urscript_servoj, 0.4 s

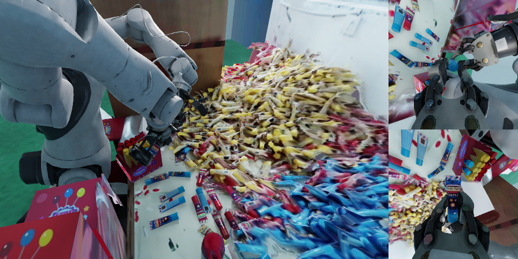R joints 77 -54 -86 -133 -137 12 -28, 260 -173 253, -4 41 -91, -64 69 34, 21. L joints -18 -81 28 -80 -65 -20 -47, 305 -149 288, -45 -70 -55, -53 -28 80, 23. Camera 213 -747 735, 24 76 -60, 95 -30 0
servoj([1.3354, -0.9431, -1.4930, -2.3278, -2.3997, 0.2100, -0.4906]) # right
rq_move(210) # right
servoj([-0.3093, -1.4092, 0.4902, -1.3997, -1.1291, -0.3477, -0.8170]) # left
rq_move(207) # left

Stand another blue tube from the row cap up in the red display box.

servoj([1.3354, -0.9431, -1.4936, -2.3280, -2.3997, 0.2082, -0.4919]) # right
rq_move(176) # right
servoj([-0.3092, -1.4125, 0.4924, -1.4005, -1.1267, -0.3441, -0.8158]) # left
rq_move(230) # left
